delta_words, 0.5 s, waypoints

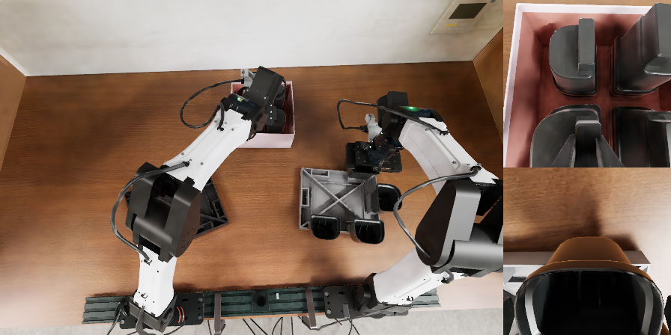R 308 710 286, 0 100 -2, 100 0 -10, 95. L 1 654 437, 1 79 61, 100 -1 1, 11. Camera 794, -1 93 37, 100 1 0

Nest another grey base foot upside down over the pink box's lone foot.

R right 0 open 1 L left 1 down 38 near 1 tipnear 3 tipleft 2 close 11
